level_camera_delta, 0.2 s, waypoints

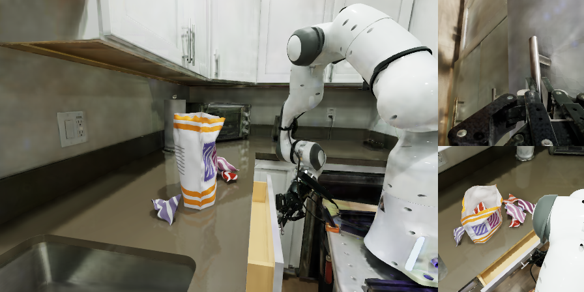R 234 427 695, -58 60 -56, -78 -60 16, 11. Camera 309, 0 21 98, 100 -2 0

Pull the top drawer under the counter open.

R526503496501498500489
